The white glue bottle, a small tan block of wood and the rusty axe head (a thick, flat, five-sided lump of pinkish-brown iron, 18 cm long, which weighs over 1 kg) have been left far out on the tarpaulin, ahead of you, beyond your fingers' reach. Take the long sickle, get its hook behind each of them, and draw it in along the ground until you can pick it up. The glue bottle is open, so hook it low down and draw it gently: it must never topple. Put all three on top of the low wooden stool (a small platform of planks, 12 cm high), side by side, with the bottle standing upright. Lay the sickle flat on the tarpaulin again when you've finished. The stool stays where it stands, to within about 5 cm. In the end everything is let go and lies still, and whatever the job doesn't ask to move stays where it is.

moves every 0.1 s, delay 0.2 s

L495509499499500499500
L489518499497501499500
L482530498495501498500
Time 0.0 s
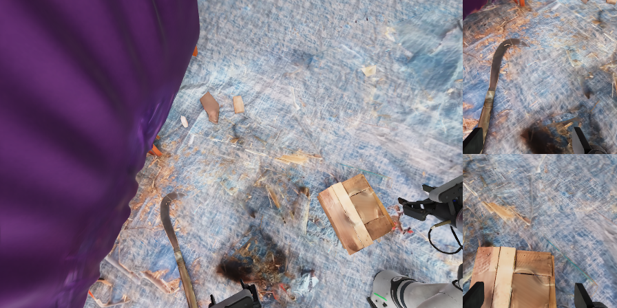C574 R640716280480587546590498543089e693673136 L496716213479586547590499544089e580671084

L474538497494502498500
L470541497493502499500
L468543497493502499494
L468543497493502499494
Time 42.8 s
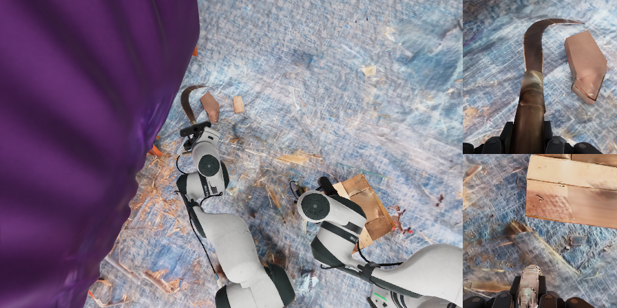C574 R574762273523597509548497412021e648645204 L465782353480579558594499534035e516702208

R541499478504512501490 L513499489498500500490
R545500475504513501490 L511498483497500500490
R536500481504510501490 L508497484
R537499480504510501490 L509496482497500500490
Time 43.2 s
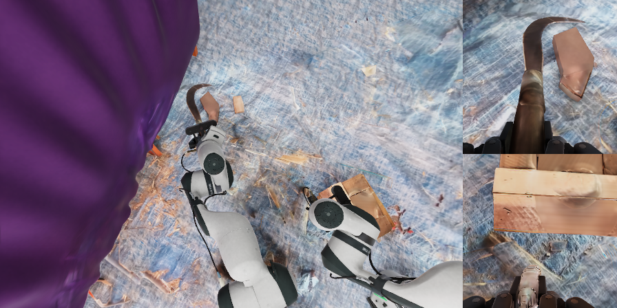C574 R584762266524597507540497408021e653644194 L469782354481580557595499532035e517701209

R538499478504511501490 L509496480497499500490
R543499474504513501490 L509496477496499499490
R535498480504510501490 L507496480497499499490
R536498478504510501490 L508497478497499499490
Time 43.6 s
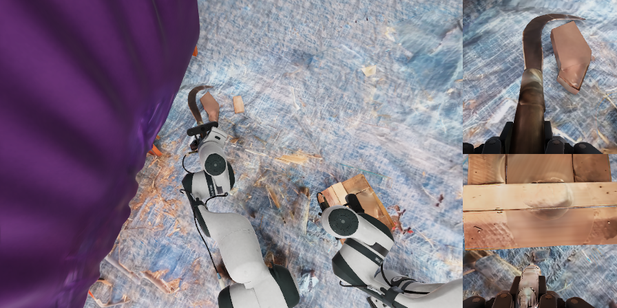C574 R593762260525597505531497405021e657644185 L471782351482581556595499532035e518698208

R538498475504511501490 L508497475496499499490
R543499471504513501490 L509497473496498499490
R534498479504510501490 L507497476497498499490
R535498478504510501490 L509497473496498499490
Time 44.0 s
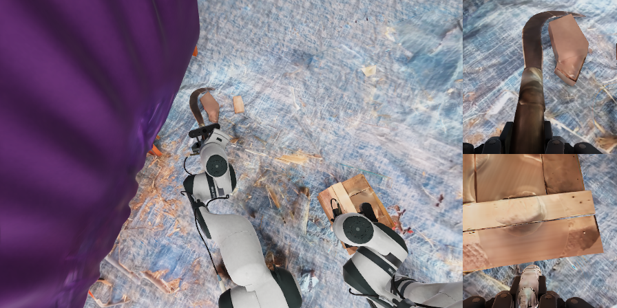C574 R603762253526597503522497403021e663645175 L473782348483582554595500531035e518694207

R537498476504511501490 L511497469496498499490
R541499473504513501490 L514497465495498498490
R539499475504512501490 L520496456494497498490
R536499477504511502490 L524496449493497498490
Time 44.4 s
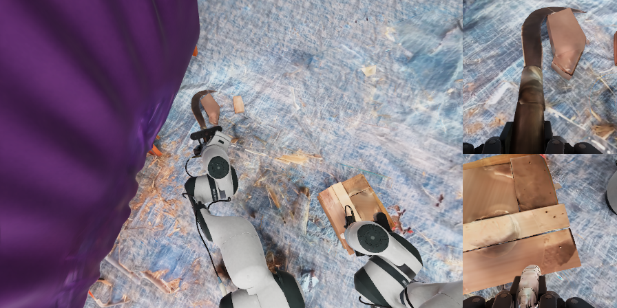C574 R612762246527596501514497401021e669648164 L476783344484584552595500530035e519690205

R527499484504509502490 L521495453494497498490
R518500491504506502490 L523495449493497498490
R510500496504504502490 L524495446493497498490
R506501499503503502490 L521496451494497499490
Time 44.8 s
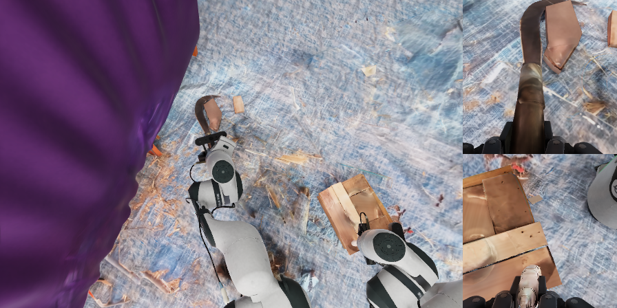C574 R621762239527596499506498400021e675653155 L481783336486587547595499530035e521683201

R504501499502503501490 L522495448494497499490
R503502500502503501490 L524495445494497499490
R503502500502503501490 L520495451495497499490
R503501500502502501490 L523495448494497499490
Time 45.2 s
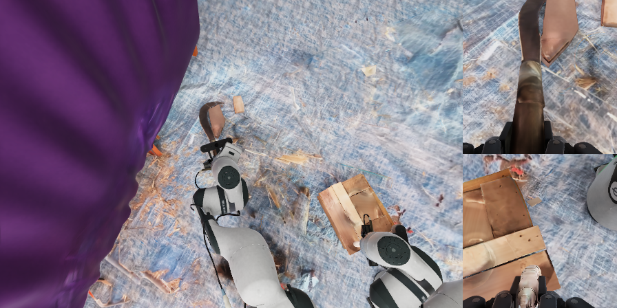C574 R622761239527596500505499400021e677655152 L487783327487589543595499530035e523675197

R502501501 L525495446494497499490
R501500502 L521495452495497499490
R500500503 L523495450495497499490
R500500503 L525494448495497499490
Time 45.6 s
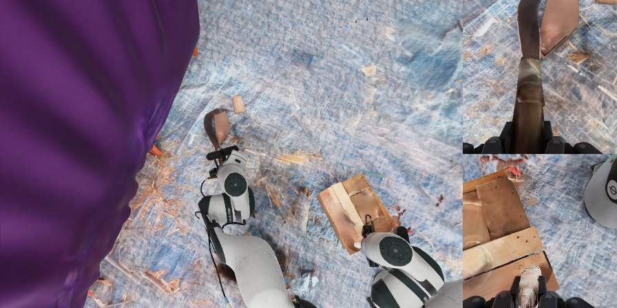C574 R623762238526597500502500400021e679655152 L494783317489592539595499530035e526669192

R500501503 L522494454496497499490
R500501503 L525494451496497499490
R500501503 L527494448496497499490
R500501503 L522495454496497499490
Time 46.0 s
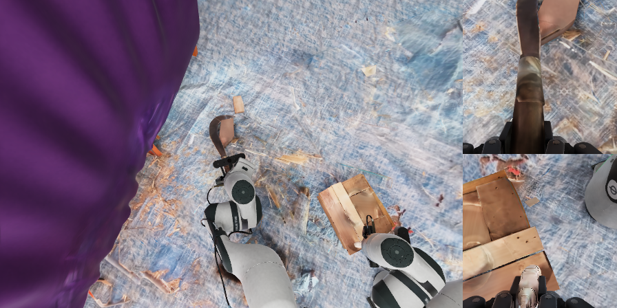C574 R623762238526597501502500400021e679656151 L500783308490593535596499529035e529663187

R500500502 L524495452496497499490
L527495449496497499490
L523495455497497499490
L526495452497497499490
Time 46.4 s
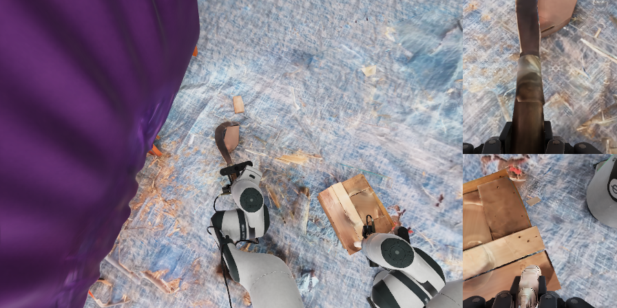C574 R623762238525597501502501400021e679656151 L507783299491594532596499529035e533659182

L528495450497497499490
L524495456497497499490
L524495457497497500490
L522495460498497500490
